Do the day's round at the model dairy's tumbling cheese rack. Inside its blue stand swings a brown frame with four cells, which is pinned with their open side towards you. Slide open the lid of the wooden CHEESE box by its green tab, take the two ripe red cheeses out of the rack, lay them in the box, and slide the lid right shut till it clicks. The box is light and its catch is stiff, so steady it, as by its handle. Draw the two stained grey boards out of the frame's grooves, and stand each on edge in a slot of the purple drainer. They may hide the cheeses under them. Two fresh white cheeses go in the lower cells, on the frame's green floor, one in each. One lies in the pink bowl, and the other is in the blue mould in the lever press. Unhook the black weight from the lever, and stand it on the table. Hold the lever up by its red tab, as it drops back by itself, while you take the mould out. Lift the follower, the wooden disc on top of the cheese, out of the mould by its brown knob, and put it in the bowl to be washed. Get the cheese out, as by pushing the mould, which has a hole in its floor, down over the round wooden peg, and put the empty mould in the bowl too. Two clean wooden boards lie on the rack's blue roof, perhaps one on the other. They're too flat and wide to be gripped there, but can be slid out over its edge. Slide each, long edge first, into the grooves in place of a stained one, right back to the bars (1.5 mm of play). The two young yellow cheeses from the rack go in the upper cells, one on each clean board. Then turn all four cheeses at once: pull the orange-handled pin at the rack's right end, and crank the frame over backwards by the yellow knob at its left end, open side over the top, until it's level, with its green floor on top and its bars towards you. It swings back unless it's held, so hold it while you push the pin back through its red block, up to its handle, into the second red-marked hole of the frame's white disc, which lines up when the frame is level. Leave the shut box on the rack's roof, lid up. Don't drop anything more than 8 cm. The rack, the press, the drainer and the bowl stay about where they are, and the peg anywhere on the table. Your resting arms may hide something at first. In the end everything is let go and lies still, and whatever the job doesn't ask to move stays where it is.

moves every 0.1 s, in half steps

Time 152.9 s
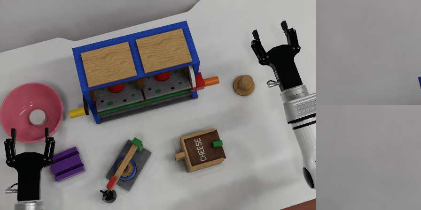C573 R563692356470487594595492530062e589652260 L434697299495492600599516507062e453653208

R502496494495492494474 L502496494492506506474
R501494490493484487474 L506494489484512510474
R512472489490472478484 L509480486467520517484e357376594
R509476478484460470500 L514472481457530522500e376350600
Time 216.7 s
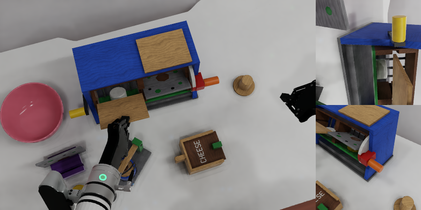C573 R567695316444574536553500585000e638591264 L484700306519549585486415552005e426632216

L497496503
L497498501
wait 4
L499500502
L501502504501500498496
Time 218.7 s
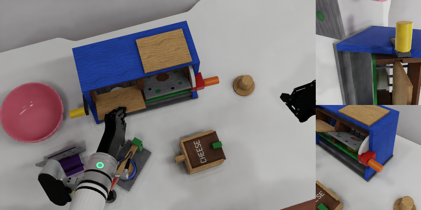C573 R567695316444574536553500585000e638591264 L482704312519548586485415551005e429633218

L498506512
L498508514
L499506510
L499504510
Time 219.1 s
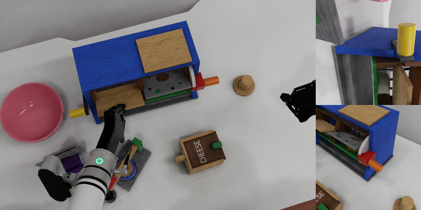C573 R567695316444574536553500585000e638591264 L481705314519548586485415551005e430634218

L498506512
L498508514
L500508513
L500506513
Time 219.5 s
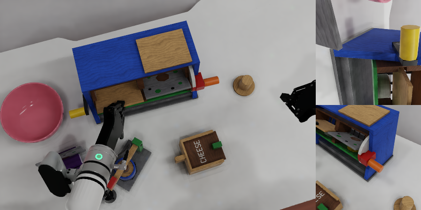C573 R567695316444574536553500585000e638591264 L480707317519548586485415551005e431635219

L500504508
L501502504
hold
hold
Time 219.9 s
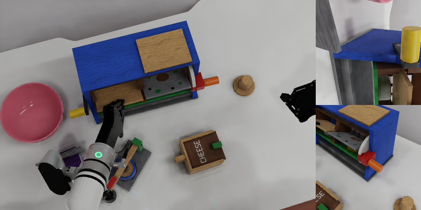C573 R567695316444574536553500585000e638591264 L480707317519548586485415551005e431635220

hold
L502498501500502500516
L502498501500502500516
L500500500500500500513
hold
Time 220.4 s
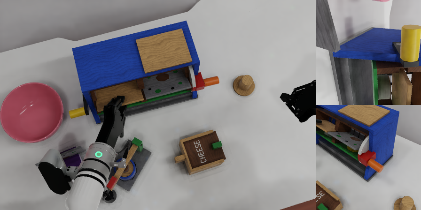C573 R567695316444574536553500585000e638591264 L481707318520548586485415551020e431634220

hold
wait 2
L495492488
L493486475
L521488459498502499506
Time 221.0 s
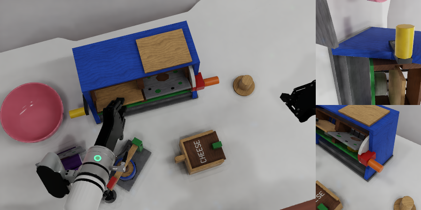C573 R567695316444574536553500585000e638591264 L481705315520547586485415550021e430634219

L555490452499506497506
L586496479500508494500
L595502511500508494500
L584500533501508496500
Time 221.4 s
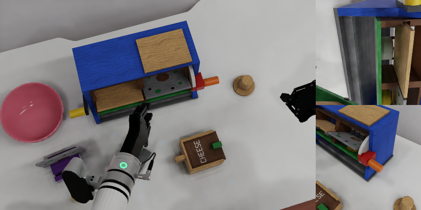C573 R567695316444574536553500585000e638591264 L497704313526547585485415551026e434637222

L562500543501508496500
L537502535
L526500523
L513502511
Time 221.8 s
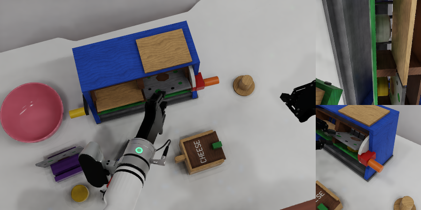C573 R567695316444574536553500585000e638591264 L504704319528546584485415551026e440638227

L508500502
hold
hold
L505506510
L509512519
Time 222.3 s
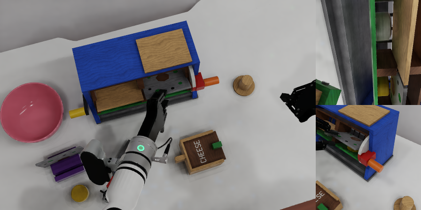C573 R567695316444574536553500585000e638591264 L504705320528546584486415551026e440638228

L512514529
L516516530
L514512523
L512508514
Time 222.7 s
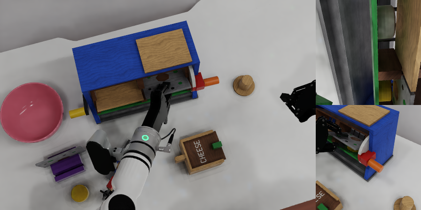C573 R567695316444574536553500585000e638591264 L506708326528546584486415551026e445640231

L506504508500502500475
L503500503502502501475
L502498501502502501486
hold
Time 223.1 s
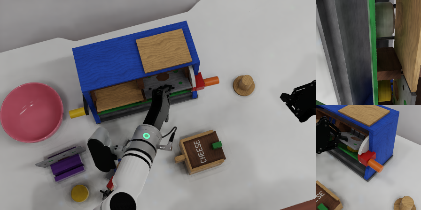C573 R567695316444574536553500585000e638591264 L507708326529546584486415551005e446640231

hold
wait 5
L505490485
L508480469
L511474459
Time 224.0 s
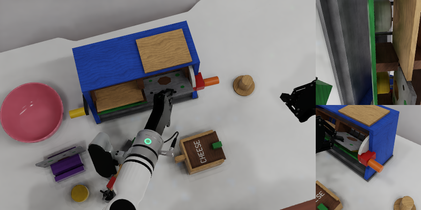C573 R567695316444574536553500585000e638591264 L508705322530546584486415551005e444640230

L511470453
L510466455
L509464459
L478458464490498497496
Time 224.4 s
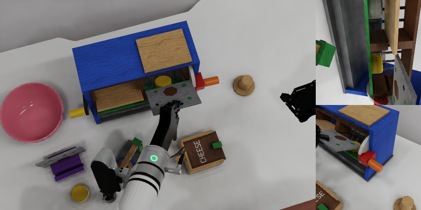C573 R567695316444574536553500585000e638591264 L511698313531546583486416552005e439636228

L449456467481496494496
L413458464475492494496
L389468453469492492496
L391490439465494491496
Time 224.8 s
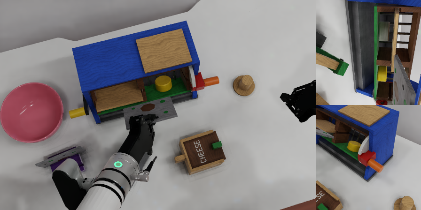C573 R567695316444574536553500585000e638591264 L496691302532560573478430568005e424618226

L396508432463494491496
L399524426463494491496
L399528426463494491496
L396536436461492490496
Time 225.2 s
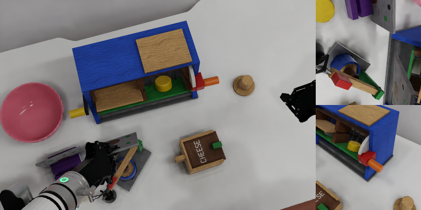C573 R567695316444574536553500585000e638591264 L479695288536574557471451582005e415599218

L393538447461492490496
L399540475466494489496
L407542496469494490496
L427538506475498492496
